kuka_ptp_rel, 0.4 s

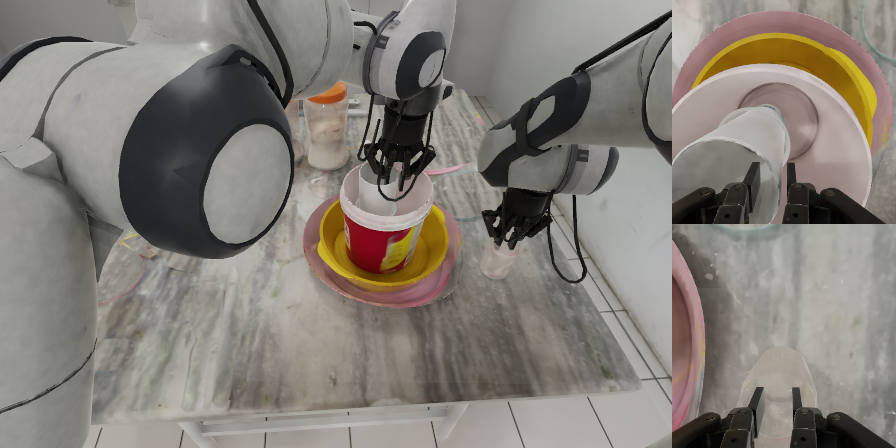R joints -9 19 -2 -124 1 142 -11, 552 -347 89, -1 0 -100, 0 -100 0, 26. L joints -26 32 -6 -83 5 112 -34, 605 -101 211, -1 4 -100, 1 -100 -4, 26. Camera -4 0 717, 70 2 -72, 2 -100 -1

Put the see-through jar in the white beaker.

R: PTP_REL {A1 0.10, A2 -0.03, A3 -0.05, A4 0.07, A5 -0.32, A6 -0.21, A7 0.03}
R: GRIP(66.4)
L: PTP_REL {A1 -0.16, A2 0.00, A3 0.10, A4 0.05, A5 0.22, A6 0.06, A7 -0.20}
